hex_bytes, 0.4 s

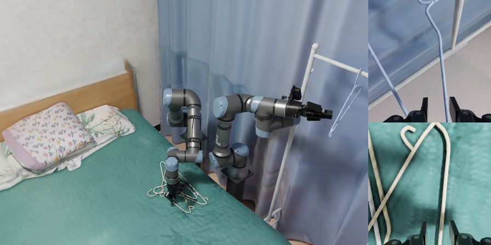R -70 1560 1348, 0 100 0, -60 0 -80, 30. L 599 739 1087, 86 -13 -48, -37 -82 -43, 30. Camera 1598, 0 58 81, 100 0 0

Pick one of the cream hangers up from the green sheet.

8028008957FF80180DA82800800800800800800A84
